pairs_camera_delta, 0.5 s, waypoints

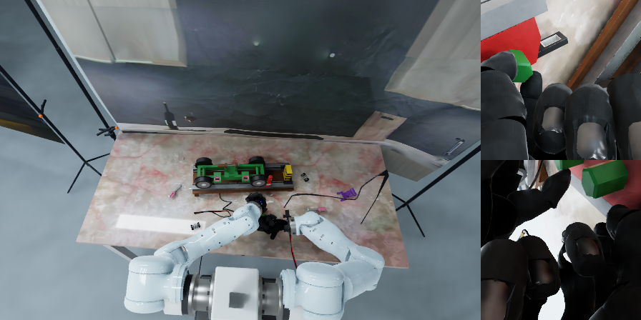R 94 313 1264, -46 9 88, 89 7 46, 0, tips -11 -137 199, 4 -142 175, -6 -127 125, 12 -123 117, 18 -112 91. L 77 238 1293, 1 53 85, 36 -79 49, 14, tips -2 134 207, 11 146 193, 4 121 123, 13 120 110, 29 119 94. Camera 1274, 0 -54 -84

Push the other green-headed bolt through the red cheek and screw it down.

R: position x=+0 y=+0 z=+0 rotation rx=+0.0 ry=+0.1 rz=+0.0 thumb thumb_x=-1 thumb_y=+0 thumb_z=+0 index index_x=+0 index_y=+0 index_z=+0 middle middle_x=+0 middle_y=+0 middle_z=+0 | L: position x=+0 y=+0 z=+0 rotation rx=-0.1 ry=+2.4 rz=+4.1 grip=-14 thumb thumb_x=+0 thumb_y=+0 thumb_z=+0 little little_x=+0 little_y=+0 little_z=+0
